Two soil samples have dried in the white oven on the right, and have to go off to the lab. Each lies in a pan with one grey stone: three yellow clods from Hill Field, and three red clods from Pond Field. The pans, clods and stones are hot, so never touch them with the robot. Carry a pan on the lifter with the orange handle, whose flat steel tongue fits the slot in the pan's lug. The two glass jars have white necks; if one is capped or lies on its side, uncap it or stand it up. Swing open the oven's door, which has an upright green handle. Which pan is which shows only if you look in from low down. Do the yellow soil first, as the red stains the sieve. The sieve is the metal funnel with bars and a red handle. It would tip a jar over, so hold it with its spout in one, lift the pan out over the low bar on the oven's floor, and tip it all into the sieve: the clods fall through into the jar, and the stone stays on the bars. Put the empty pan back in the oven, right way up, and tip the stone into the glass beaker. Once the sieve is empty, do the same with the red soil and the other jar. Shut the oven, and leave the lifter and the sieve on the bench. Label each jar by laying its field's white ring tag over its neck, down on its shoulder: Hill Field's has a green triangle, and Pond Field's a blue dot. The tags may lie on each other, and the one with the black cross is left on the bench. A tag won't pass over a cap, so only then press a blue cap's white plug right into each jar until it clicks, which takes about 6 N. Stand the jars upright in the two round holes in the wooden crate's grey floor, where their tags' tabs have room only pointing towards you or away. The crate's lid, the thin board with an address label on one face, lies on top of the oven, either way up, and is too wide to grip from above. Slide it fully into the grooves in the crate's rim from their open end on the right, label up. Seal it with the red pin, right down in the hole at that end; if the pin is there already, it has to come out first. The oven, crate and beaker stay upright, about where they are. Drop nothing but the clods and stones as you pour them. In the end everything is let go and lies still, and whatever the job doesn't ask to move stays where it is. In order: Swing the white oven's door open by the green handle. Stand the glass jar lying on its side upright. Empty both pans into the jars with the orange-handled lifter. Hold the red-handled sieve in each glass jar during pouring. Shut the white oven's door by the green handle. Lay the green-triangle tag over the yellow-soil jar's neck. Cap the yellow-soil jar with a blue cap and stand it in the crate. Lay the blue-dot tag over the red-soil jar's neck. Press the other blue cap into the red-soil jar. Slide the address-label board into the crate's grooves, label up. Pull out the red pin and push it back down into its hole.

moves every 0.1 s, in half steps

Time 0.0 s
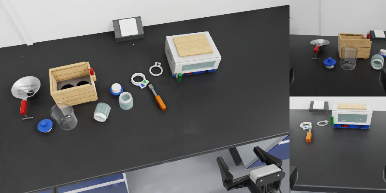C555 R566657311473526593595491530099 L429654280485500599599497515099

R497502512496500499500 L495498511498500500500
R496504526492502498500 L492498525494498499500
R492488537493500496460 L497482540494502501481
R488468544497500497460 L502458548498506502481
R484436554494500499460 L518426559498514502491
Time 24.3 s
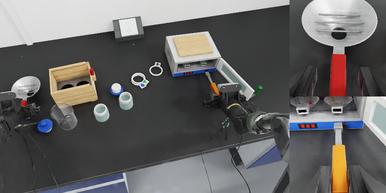C555 R570681386484547587598495521017 L385688365489560579599497516046

R494480519510500502490
R494480519510500502490
R495482515510500502490
R495484511507500504490
R499488506
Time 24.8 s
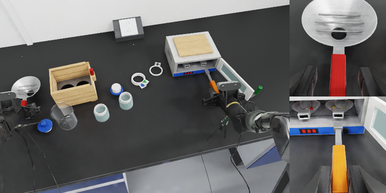C555 R570679388484544588598494521017 L386688365489560579599497516046

R499492504
hold
hold
hold
hold
R501500506500504500490 L500500500500498498461
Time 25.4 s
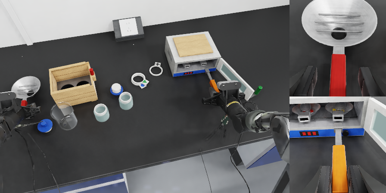C555 R570678388484543589598495520017 L386688365489560579599497516039

R499502514500508500490 L500500500500498500461
R496504520500508500490 L500500500500498500477
R494508519500506500490 L500500500500500500492
R492510517498504498490 L498500500500500500492
R488510516497502495490 L498500500500500500492
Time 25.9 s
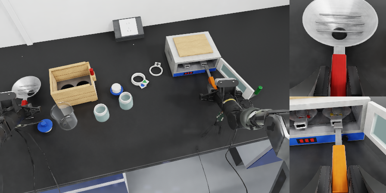C555 R568678393487541590599497515017 L386688365489560579599497516016

R492508510497500495490 L502474498
R495508503 L504446499502502500490
R498508498 L509418496
R500506498 L513394495
R500506498 L536378485507504504490
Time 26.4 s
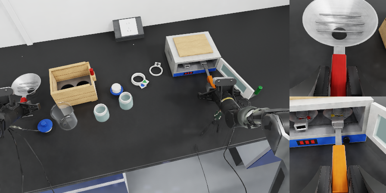C555 R568679394488541590599497515017 L390679363493562578599494513016

R500506498 L555370475509504504490
R500504498 L568366470513506507490
L573370467515506505490
L573374467515504505490
L570376468517504506490
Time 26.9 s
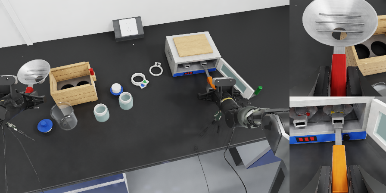C555 R568680394488543590599496516017 L408654356502558582600493503016

L572380473517502506490
L573382475519502506490
L578386478521502507490
L582386481521502505490
L591400487520504504490
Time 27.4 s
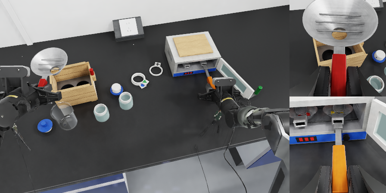C555 R568680394488543590599496516017 L430634348509555583600494493016

L600410493518504502490
L611440508512504503490
L619468518508502502490
L616506530503500505490
L612534539499498506490
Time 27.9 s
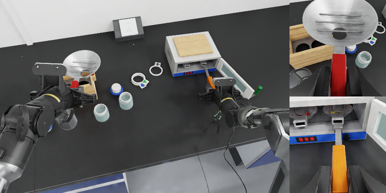C555 R568680394488543590599496516017 L455631342512561578599494490016

L605564552497498512490
L600582557497498514490
L594588557500498516490
L590590559502500517490
L580578556506502518490
